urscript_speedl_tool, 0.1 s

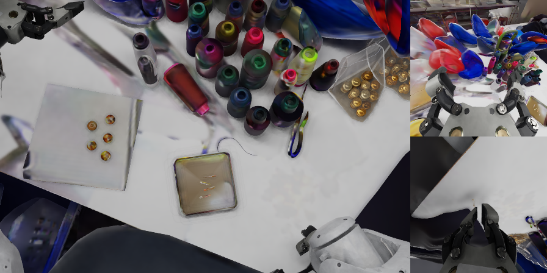R 203 980 -41, 0 100 -1, -54 0 84, 8. L -231 704 364, 58 25 77, 81 -3 -59, 120. Camera 1025, 0 98 18, 100 0 0

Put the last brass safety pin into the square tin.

speedl(in_tool([-0.029, -0.026, 0.020, 0.00, 0.00, 0.00]), a=5) # right
rq_move(239) # right
speedl(in_tool([0.000, 0.000, 0.000, 0.00, 0.00, 0.00]), a=5) # left
rq_move(0) # left
